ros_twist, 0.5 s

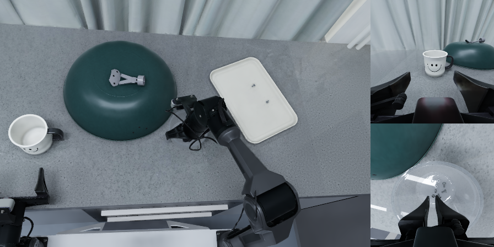R 310 -147 31, 6 9 -99, 28 -96 -7, 12. L 184 300 69, 99 3 -12, 3 -100 -2, 100. Camera -4 4 847, 40 -17 -90, -4 -99 16

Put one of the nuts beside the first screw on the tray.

right_twist: {linear: {x: -0.005, y: -0.004, z: -0.017}, angular: {x: -0.02, y: 0.05, z: 0.00}}
right_gripper: {position: 0.012}
left_twist: {linear: {x: 0.000, y: 0.000, z: 0.000}, angular: {x: 0.00, y: 0.00, z: 0.00}}
left_gripper: {position: 0.100}
